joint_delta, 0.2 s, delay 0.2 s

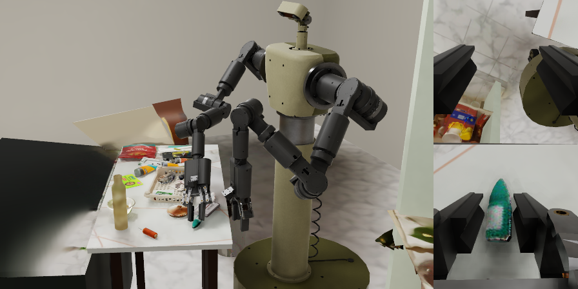R joints -45 114 54 -42 33 54 -12, 483 203 30, 25 63 -74, 76 -60 -25, 27. L joints -127 -69 119 -111 -48 129 -48, 407 407 98, -3 -3 -100, -1 -100 4, 53. Camera 952 1674 853, -33 -88 -34, -94 35 0

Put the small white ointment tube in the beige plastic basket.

R530478459425517581571526 L500500500500500500500502
